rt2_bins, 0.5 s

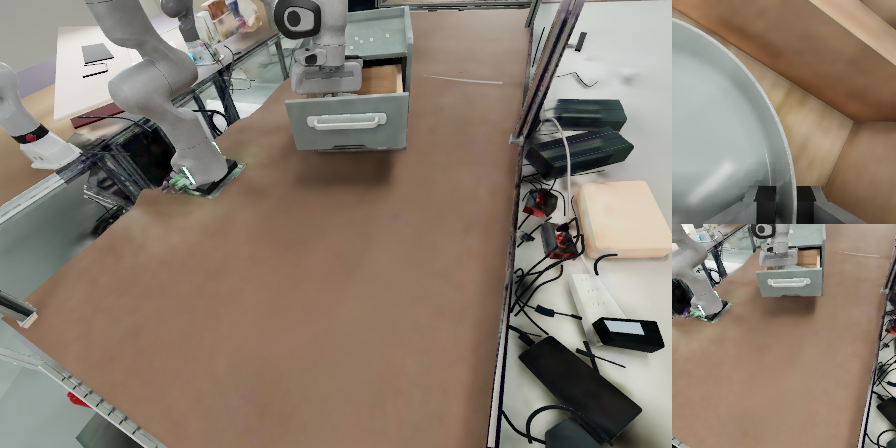R 439 178 245, -11 -19 -98, -68 -71 21, 9. Camera 855 -542 645, -36 56 -75, 90 41 -12

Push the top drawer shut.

0 128 128 126 127 130 129 156
